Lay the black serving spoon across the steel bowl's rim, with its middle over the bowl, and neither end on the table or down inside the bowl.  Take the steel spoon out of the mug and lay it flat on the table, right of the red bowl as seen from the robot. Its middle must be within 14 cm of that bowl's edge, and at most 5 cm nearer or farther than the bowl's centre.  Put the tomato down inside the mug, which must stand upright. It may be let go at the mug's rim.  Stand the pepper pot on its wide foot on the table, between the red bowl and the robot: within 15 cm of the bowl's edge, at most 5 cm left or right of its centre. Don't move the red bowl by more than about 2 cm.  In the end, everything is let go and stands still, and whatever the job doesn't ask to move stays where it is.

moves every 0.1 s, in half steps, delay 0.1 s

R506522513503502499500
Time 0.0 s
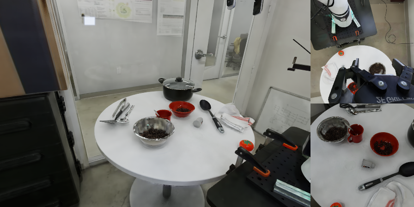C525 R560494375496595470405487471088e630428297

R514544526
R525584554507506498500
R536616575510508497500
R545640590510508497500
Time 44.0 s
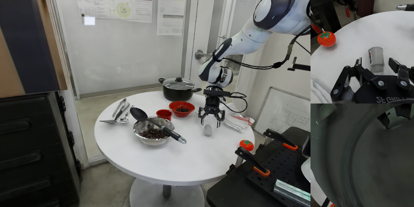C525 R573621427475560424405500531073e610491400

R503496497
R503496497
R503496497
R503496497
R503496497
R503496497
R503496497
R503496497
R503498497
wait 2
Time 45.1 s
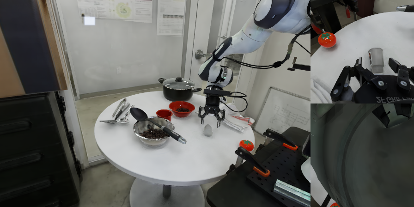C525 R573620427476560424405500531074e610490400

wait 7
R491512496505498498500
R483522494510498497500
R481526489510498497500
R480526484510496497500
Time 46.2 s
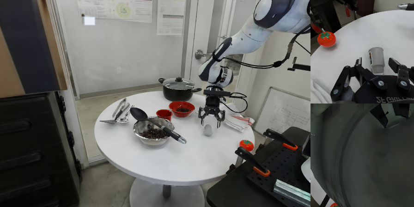C525 R572622426476562425405500530074e609490399

R485520484507498498500
R490516488
R494508493
R496504499
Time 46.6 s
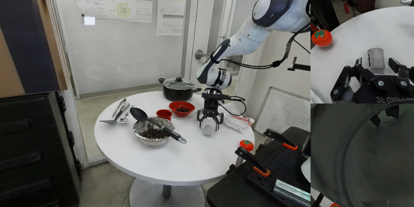C525 R571625424478564426404500530073e608489399

R496502500
R496502500
R496502500
R496502499
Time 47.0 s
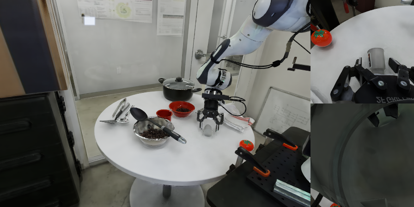C525 R571625424478565427405500530074e608489399

R496500499500498500460
R496500499500498500460
R496500500500498500460
R497500501500500500460
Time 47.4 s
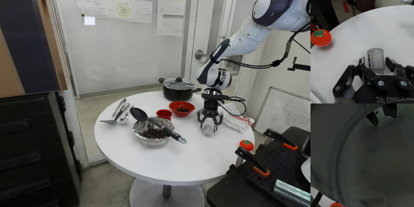C525 R570625424478565427404500529050e607489399

R499500502500500500460
R501500503500500500460
R501500503500500500460
R501500503500500500460
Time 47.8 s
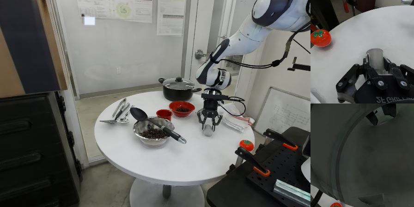C525 R570625424478565427404500529040e607488399

R501500503
R501500503
R502500501
R502502501
R501486503505496504490
R501472503512490509490
R500462506528474521490
R499458504544458531490
R497456503555448540490
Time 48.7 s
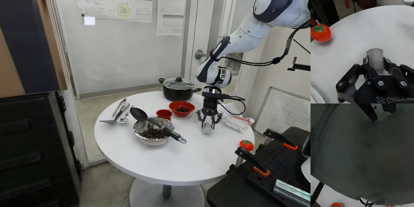C525 R569623428479571433403490520040e608483397

R496456500560442544490
R497462503562440547490
R500468504562438547490
R499476508563438547490
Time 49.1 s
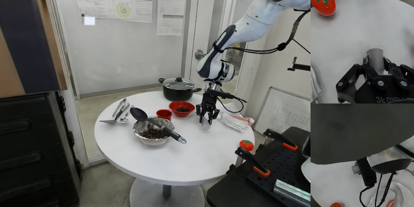C525 R567619432477585453407467484040e611471393

R498482512564438545490
R494488515564438545490
R491490518564436545490
R490494522564436545490
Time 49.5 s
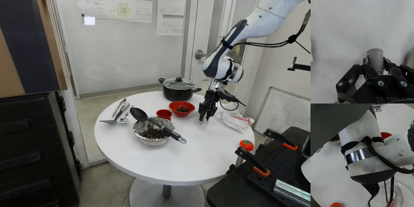C525 R565617436468591475427459445040e620466390

R486496525565438548490
R482506530565438550490
R477512532566440552490
R473520537565440554490
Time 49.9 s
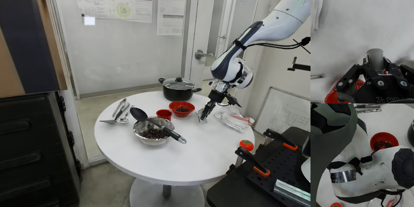C525 R564616439454588490459469414040e637471389

R467522541567442555490
R468522539556454549490
R470520540546466543490
R473516539533478532490
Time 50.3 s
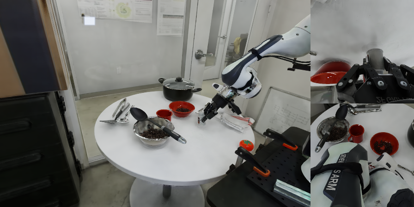C525 R563619441437578498490489401040e656485387

R474510535525486524490
R477506528516492515490
R483502523511496511490
R488500521508498507490
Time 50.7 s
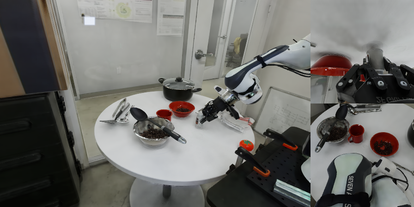C525 R561620442431573500496497400040e662495385

R490498520506498507490
R493500519505500504490
R495502513
R497504507
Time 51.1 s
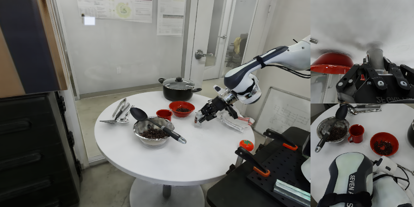C525 R560620444430572501497499400040e663496385

hold
hold
hold
hold
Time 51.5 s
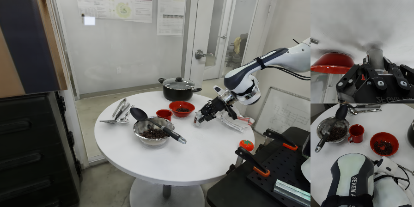C525 R560620445429571502496499400040e663498385

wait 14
R503508497
R503516497
R503524497
R503530497
R500528500
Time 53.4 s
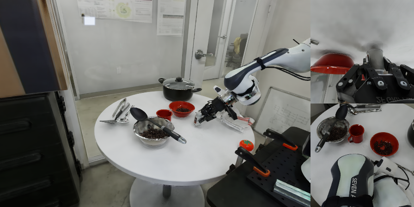C525 R560621445430571502496499400040e663498385

R495522502
R494518504
R493518506
R493518506502498501532
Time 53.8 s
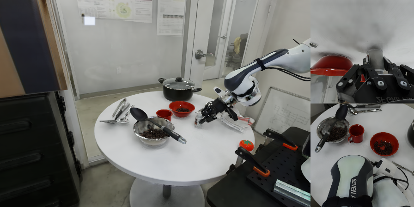C525 R560622444430571501496498400040e663499385

R495518507502498501532
R493516506501500503532
R494512504501500503524
R497508503501500503515
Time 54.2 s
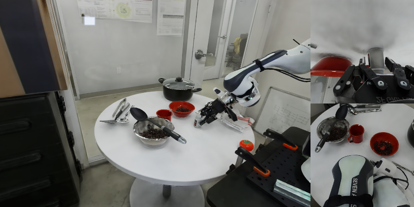C525 R560624445430571501497499400066e663500386

R499504502501500503506
hold
R502496501
R503494499
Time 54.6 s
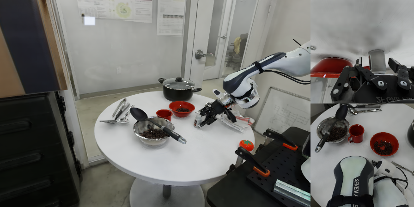C525 R559625445429571502497499400073e663502386

R503494499
R501494498
R501494498
R501494498
R511470498
R520448497
R539430482489510483500
R558420466480518467500
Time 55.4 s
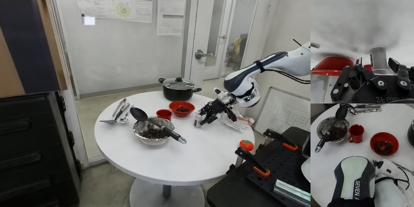C525 R561621446429570503495500400073e663497385

R578424433468532443500
R595432412460542425500
R608450395456546413500
R616452396459550405500
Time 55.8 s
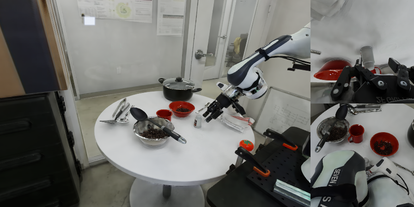C525 R570616434447585495480482404073e651476384

R617452405464552403514
R611452405464554408514
R601458403467556413511
R593470400467558417500
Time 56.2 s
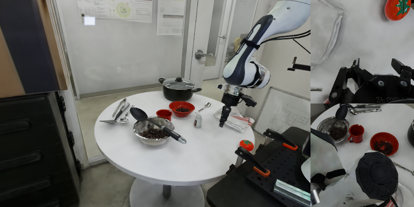C525 R587615418489598481450478416087e619453381

R587488398468558420500
R586504398466556421500
R569514419474546433500
R552522447480536445500
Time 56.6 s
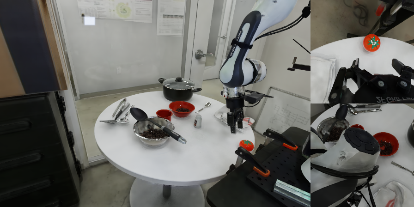C525 R600614400519590461425488435087e600449377

R533524476489526462500
R522524493493520472500
R511516504498512482500
R505508510500508487500
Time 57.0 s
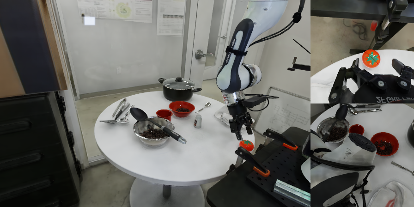C525 R604617395527584453418495443087e595453378

R500502513502506490500
R497498514503506493500
R495498513503504493500
R496498511503504493500
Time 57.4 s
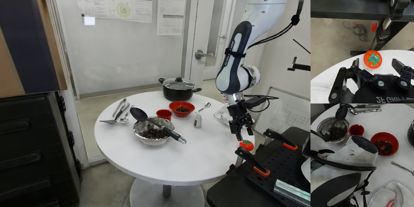C525 R605617396528584453417497444087e594454379

R496500509502504494500
R496500505
hold
hold
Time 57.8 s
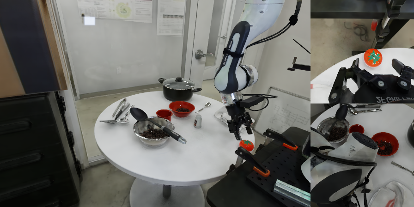C525 R604617397530583453416499445087e593454379

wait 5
R505522491
R511544483
R514552480
R513556482
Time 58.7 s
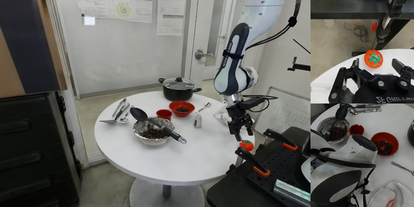C525 R605620395530582452416499446087e592456381

R508542490
R503526499
R500514506
R498508510506500502500
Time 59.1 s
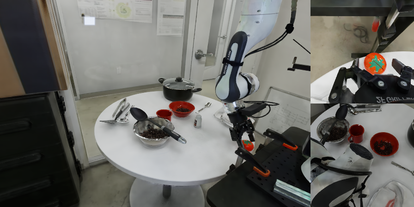C525 R607625393531582452416499445087e591460383

R498504506
hold
R501502498502500501460
R501502496500500500460
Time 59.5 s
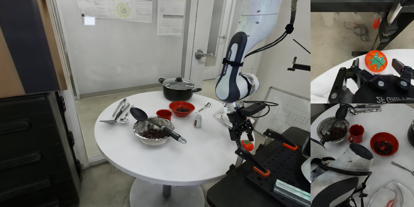C525 R606625394530583454416500445083e591460383

R502500494500500500460
R502500494500500500460
R501500496500500500460
R501500496500500500460
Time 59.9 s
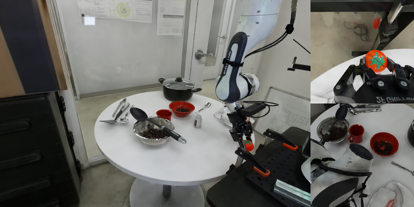C525 R606625394530583454416500446054e591460383

R501500496500500500460
R501500496500500500460
R501500496
R501500496
R501500496
R501500496
R493474502500492504490
R483448506500486506490
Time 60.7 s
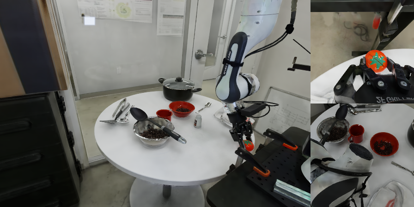C525 R606625394530583454416500445054e591459382

R442426529503466516490
R399404552504448523490
R361398569504432529490
R343398576504424529490
